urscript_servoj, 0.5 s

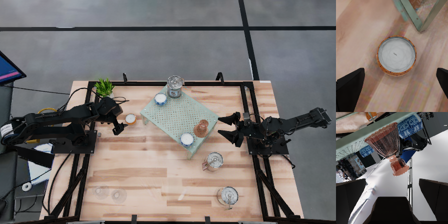R joints 16 11 5 5 28 28, 15 -214 228, 21 98 -2, -86 19 47, 80. L joints 29 51 18 -20 1 2, 111 253 72, 27 -51 -82, -89 -46 0, 79. Camera -312 11 1056, 43 0 -90, 1 -100 0
servoj([0.2804, 0.1837, 0.0813, 0.0929, 0.4939, 0.4801]) # right
rq_move(0) # right
servoj([0.5105, 0.8943, 0.3180, -0.3538, 0.0217, 0.0299]) # left
rq_move(3) # left

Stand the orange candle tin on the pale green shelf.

servoj([0.5168, 1.2158, 0.2805, 0.0047, 0.0278, 0.0347]) # left
rq_move(0) # left
